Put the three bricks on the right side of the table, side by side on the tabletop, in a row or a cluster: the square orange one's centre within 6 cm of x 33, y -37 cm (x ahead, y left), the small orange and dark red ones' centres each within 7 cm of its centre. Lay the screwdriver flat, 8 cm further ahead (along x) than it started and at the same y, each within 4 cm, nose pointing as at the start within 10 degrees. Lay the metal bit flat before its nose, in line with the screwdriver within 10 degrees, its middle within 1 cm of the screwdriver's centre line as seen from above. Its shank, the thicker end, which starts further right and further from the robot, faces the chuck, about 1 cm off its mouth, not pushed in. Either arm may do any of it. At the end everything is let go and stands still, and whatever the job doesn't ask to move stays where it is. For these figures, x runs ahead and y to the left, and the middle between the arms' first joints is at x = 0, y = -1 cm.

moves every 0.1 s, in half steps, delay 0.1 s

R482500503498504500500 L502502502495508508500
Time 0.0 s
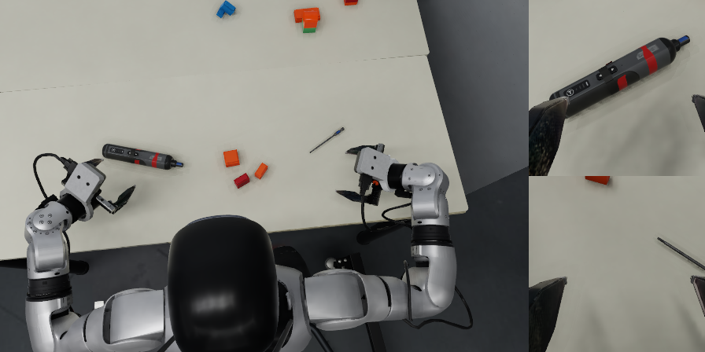C575 R545704307428563527529491595082e572674247 L431701307547555569577513437082e418679231

R464500505498508500500 L506504504491516513500
R423502508496514502488 L509510511482534533495
R393502512494520504488 L513514515475546546495
R352512515490528503481 L511522515474554560492
R330524518488534503487 L511532511475554564494
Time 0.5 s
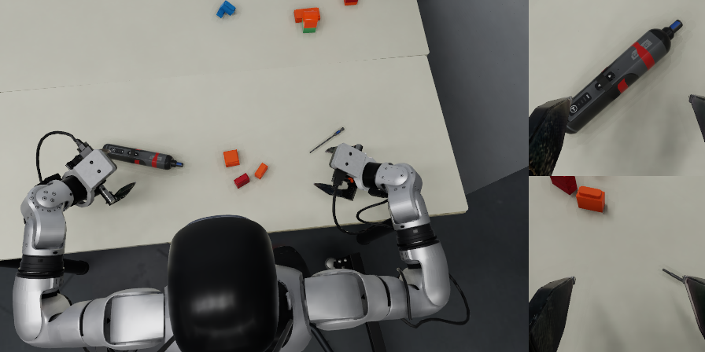C575 R531704310430563535539493592068e569677248 L434700310547571553556522420076e415672240

R343536509484530499486 L511536513484562579491
R372544499484524495492 L511538517493568592493
R438534492488514493500 L509536519502558580493
R487520489494506494500 L509530519507544563500
R508506497 L501516508508524535500
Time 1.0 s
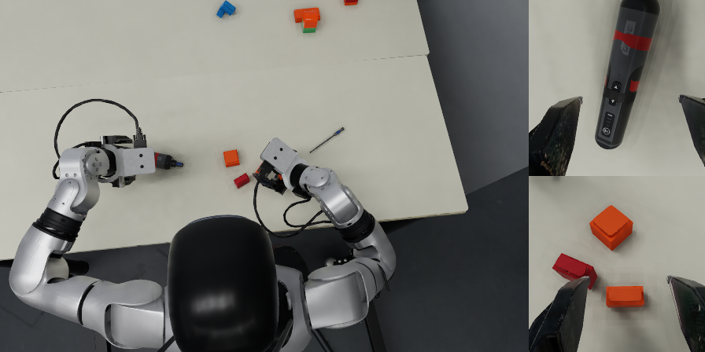C575 R504709313436564543556500583051e555690261 L438706315517593533498534406064e416666255

L496500502505510516500
L494494500504502506500
R496498500 L496492504
L496494504
L496494504
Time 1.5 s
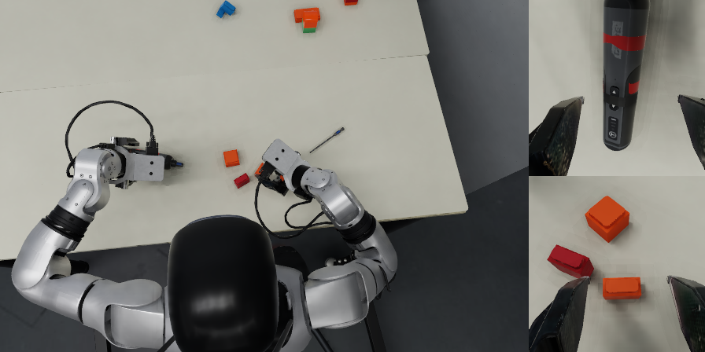C575 R505709313437565543557500582051e556690260 L439707315510594534487535407063e416666256

R496498498 L496494504
R496498498 L496494504
L496494504
L496494506
L496494506
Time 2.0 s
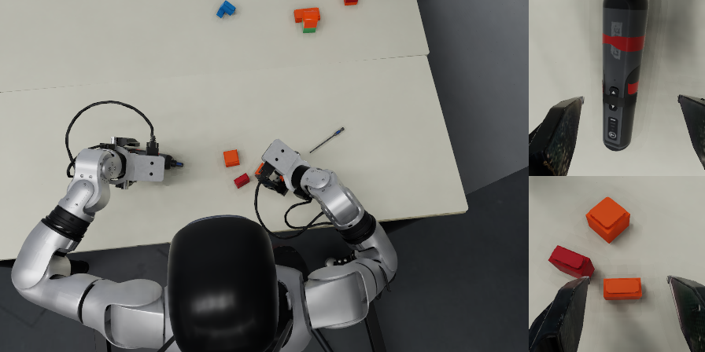C575 R504709312437565543556499583051e556690260 L439707314510594534486535407063e416666257

L496494506
L496494506
L496494506
L496494506
R496508502 L495504512503500508494
R494518504 L493514518505498516494
R492536505500498500500 L492532524506498527490
R492550505 L490546527506498531492
R492550503500498500495 L488546525504498524494
R496544504500500500495 L488542521503498516500
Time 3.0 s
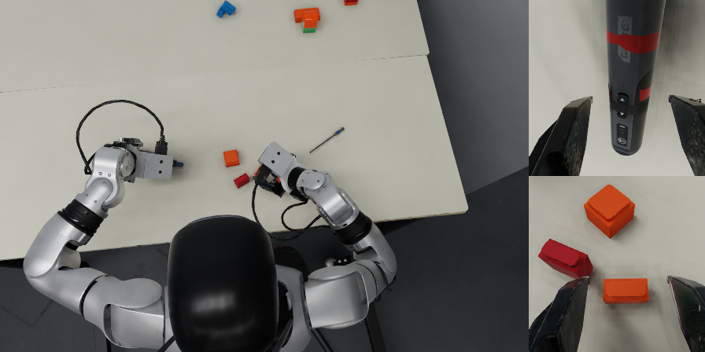C575 R503715313437565543556499583050e555691259 L438713319496593537481535408050e419669260

R498530502 L491528515501498508500
R500520500 L495516512
R500508498500500500474 L500504506502502500474
R500502498500500500474 L504498504502502500474
R500498498500500500487 L504494502502502500486
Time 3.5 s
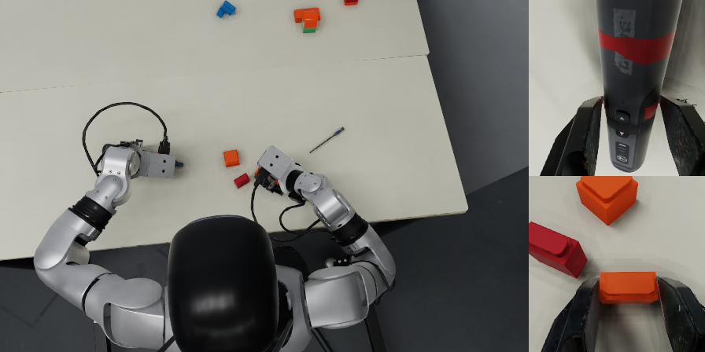C575 R503720313437565543556499583032e555692258 L436718321491593537481535408035e421671262

R498496498500500500491 L504492502502500500489
R498472498500500502491 L504474504502500500489
R500448500500500502492 L503456508502502500489
R498436500 L503446514
R502442498 L505446514
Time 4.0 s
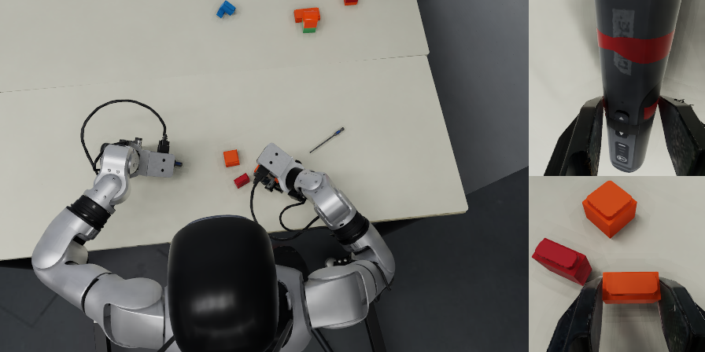C575 R502714314437565543555498583030e555691259 L436715321490593536480533408034e420670263

R504470496 L505470508
R504494496 L506488506
R502504498 L506494506
L506494506
L506494504
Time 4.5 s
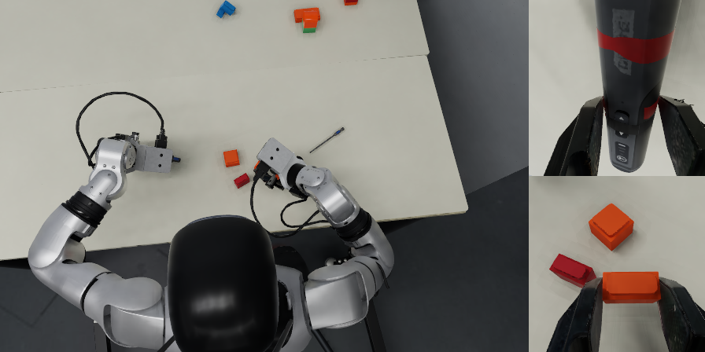C575 R502709313437565543555499583030e555690262 L436711321490593536480534408034e420668263

L506494504
L504494504
L504494504
L504494504
L504494504
L504494504
L502494504
L502494504
L504496504
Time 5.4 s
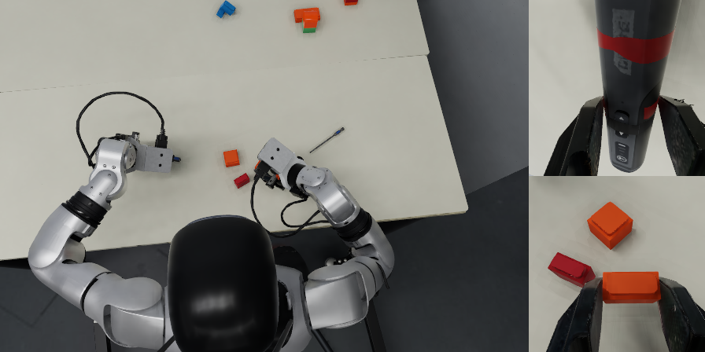C575 R502710313437565543555499583031e555690261 L436711322491593537480534408034e420668264

L504496502
L502496502
L502496504
L502496504
L502496502
L502496502
L502496504
L502496502
L502496502
R514500505500506500490 L501496514
R527498510500512500490 L500496524
R564494525500526500490 L497496542
R596490537500538500490 L494498554
R627490547500552500490 L492500562
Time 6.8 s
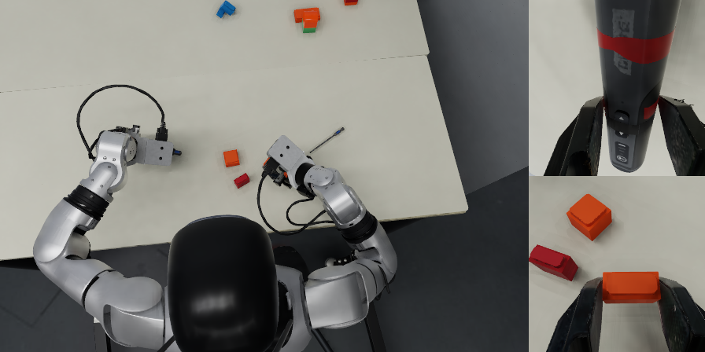C575 R510709316442565549564499577031e556690259 L436710326491592537480535409034e422668267

R642490554500558500490 L489500563
R652492557502562500490 L488508555
R656496557502564500490 L488512549
R658500558502564498490 L490520533
R660502556500564498490 L493526520
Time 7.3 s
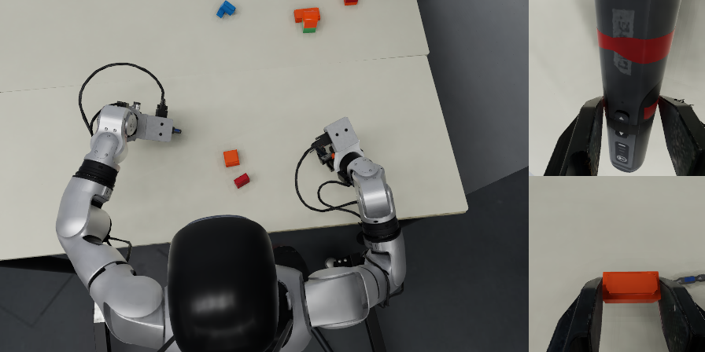C575 R541709327467565569590500543030e559688256 L435712339492593537480535408034e430668275

R656504555500562498490 L493524508
R655508551500560498490 L498520506
R629518539500550498490 L498516504
R608524530500540498490 L500510502
R569532519500526496490 L500502502500502502514
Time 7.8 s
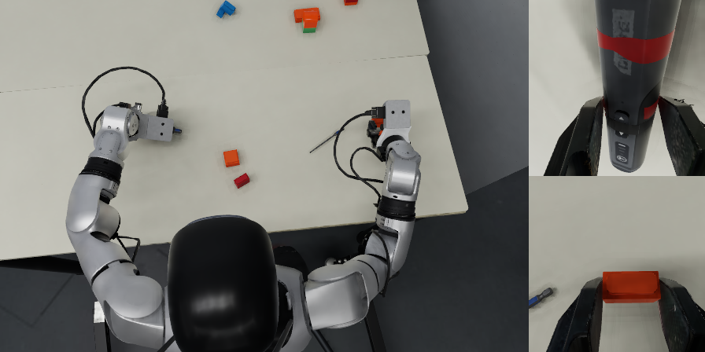C575 R572711338499565576600500501031e559686263 L434717340492592537481535408034e433669277

R539538511500514496490 L502498502500502502513
R518534505500506496490 L502498502500502502509
R506528506 L502496502
R500518506 L502496502
R498510506
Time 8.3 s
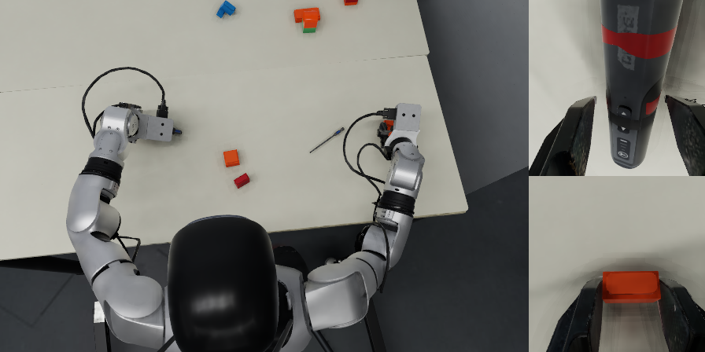C575 R579719339507566575600500491031e558686265 L434717340492592537481535408046e433669277

R494502504502498498516
R490500503500498498516
R490498503500498498511
R494496504
R496496504
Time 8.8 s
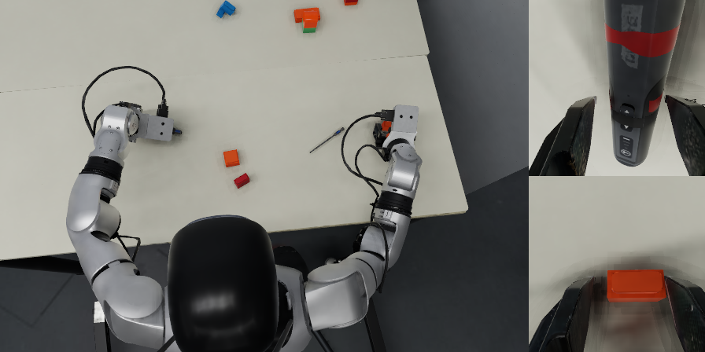C575 R579721339507566575600500491045e557686264 L434717341491592538480535409046e433669277

R496496504
R496496504
R496496504
R496496504
R496496504
R496496504
R498496502
hold
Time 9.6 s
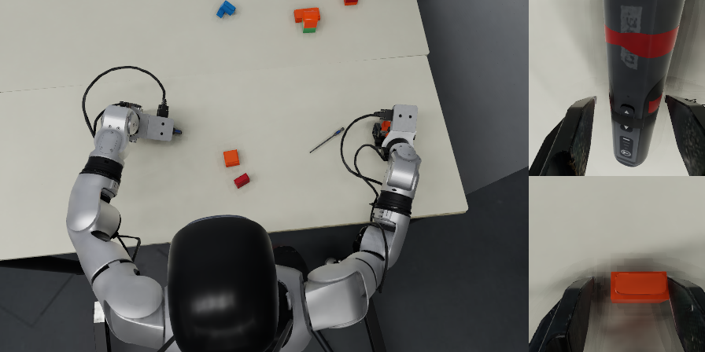C575 R578720339507566575600499491045e557686265 L434717341491592537480535409046e433669277

hold
hold
hold
R500486498 L502488494
R500472496 L503474488
R495454492500496500500 L507454482
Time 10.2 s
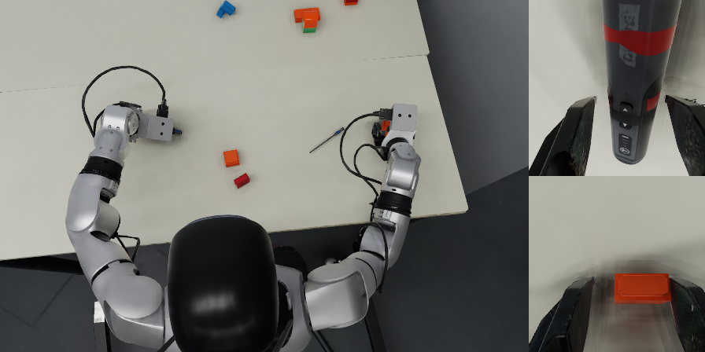C575 R578719339507566575600499492045e557686264 L434716340490592537479535408046e432668277

R491442489500494500500 L506446474
R457454485500476500500 L508458471497496488500
R431468481498460502500 L506472470493494479500
R389482476498436500500 L499484462489486459509
R362486474496422502500 L493486453486482443509
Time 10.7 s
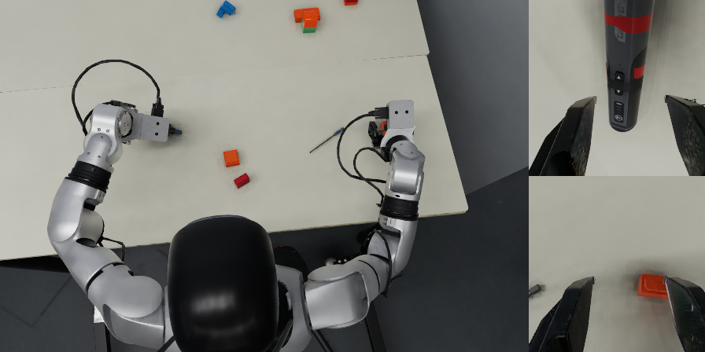C575 R570710337495566575600497509045e561684262 L435707335495594535484533407048e427666273

R342492470496410500500 L494484445487478427512
R338494468496406500500 L496480446490474419508
R336500464496406500500 L494478445498470418511
R338498464496406500500 L494474447504468416507
R342504462496406498505 L490464443519462407513e463510405
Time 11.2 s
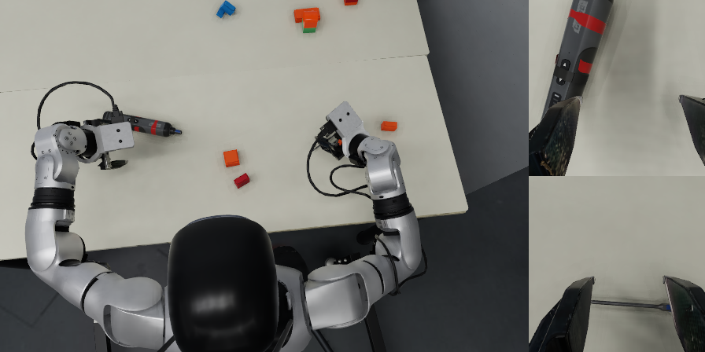C575 R534708331449568553571499571045e562680264 L431706321538588528520522404066e419668262

R350508463496408496505 L490454443529456398510e472518390
R341516458496402494500 L489450453534460412510
R327520453497394492500 L492442471537468435505
R362522462497414492500 L494454494529482466500
R404524471497440492500 L497470508517492485500
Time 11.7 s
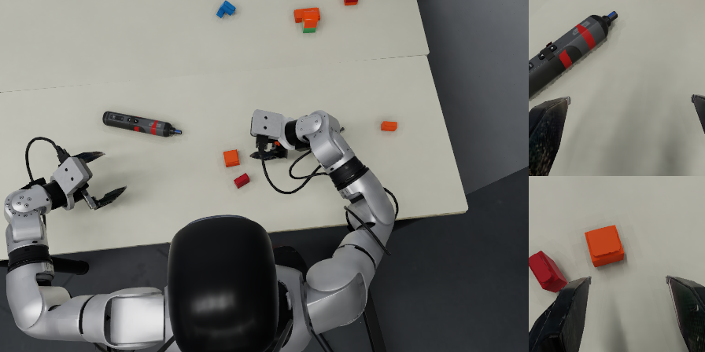C575 R494707322428569502501498600049e551677279 L428703309569549554556511418081e415672242

R463516487496472496500 L499484512508498497500
R494506500498490498500 L496494504
R508498507 L494500498
R503494508 L496500496
R502492506 L496500496
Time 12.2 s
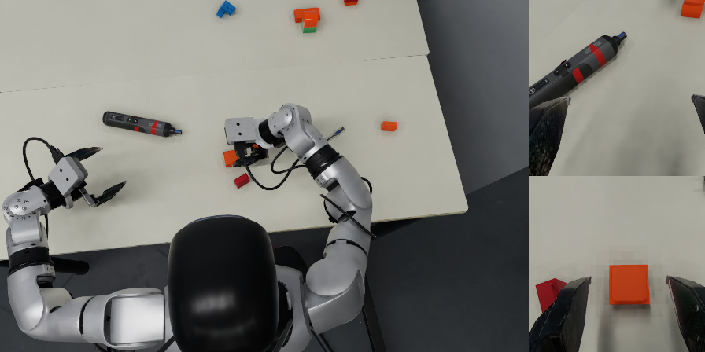C575 R487711319431571486481501598049e542676285 L429700310570543557558514419081e415673242

R500492506 L496500496
R500492506 L496500496
R500492506 L496500496
R498492506 L496500496
R498492506 L496500496
R500492506 L496498496
R498492506 L498496500
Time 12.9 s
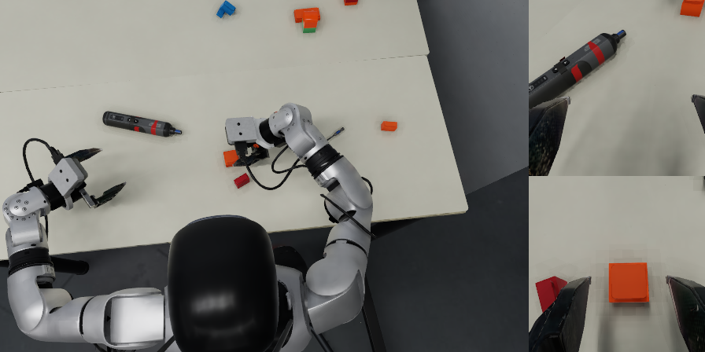C575 R487711319431571486481500598049e542676285 L429700310570543557558513420081e415673241

R498492506
R498492506
R498492506
R498492506
R500494506
R498494504
R498496502
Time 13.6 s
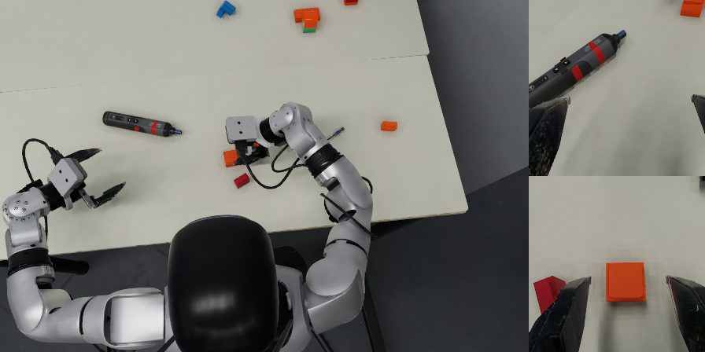C575 R487710320431571487482500598050e542676285 L428700310570543558558513420081e415673241

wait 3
R494504500
R492512499
R490530499
R490546497
R494550496
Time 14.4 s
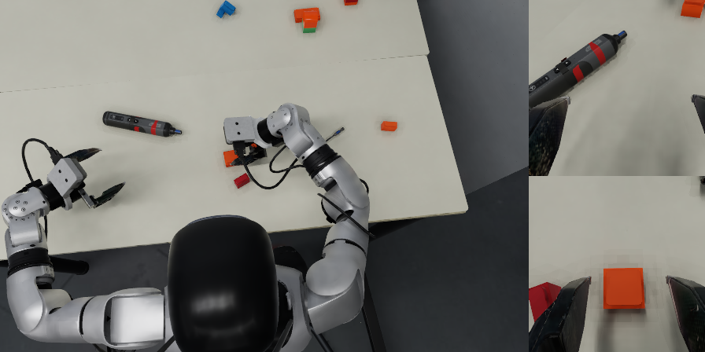C575 R485712320430570487481500598050e541677285 L428700310570543558558513420081e415673241

R498546498
R500534498
R502524498
R502514496500498498471
R500506496500498500471
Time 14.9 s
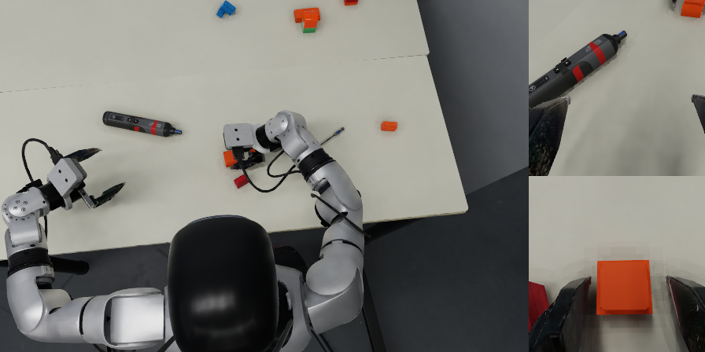C575 R485719320431571487482499598043e538679284 L428700310570543558558513420081e415673241

R498502494500498500484
R498498496498498500492
R500476496498498500492
R502454496498500500492
R498440496
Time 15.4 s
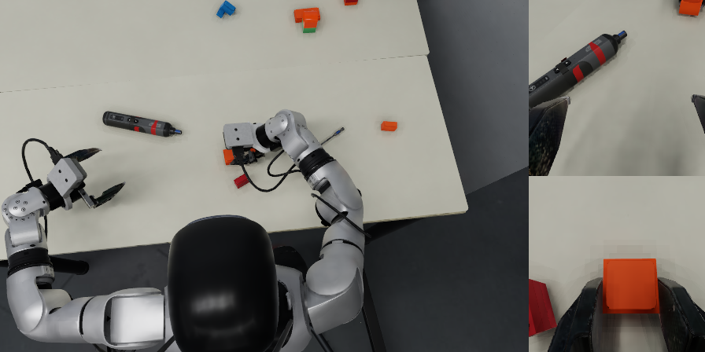C575 R485717320431571487481499598030e539678284 L428700310570543558558513420081e415673241

R496438496
R496466496
R498490498
hold
hold
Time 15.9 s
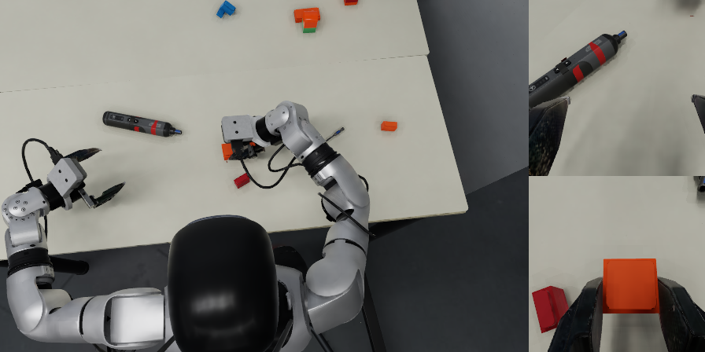C575 R485709320431571487481499598030e541676285 L428700310570543558558513420081e415673241

hold
R496500498
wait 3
R512500501500508500490
R526498502500516500490
R562496506500536500490
R589492513500554500490
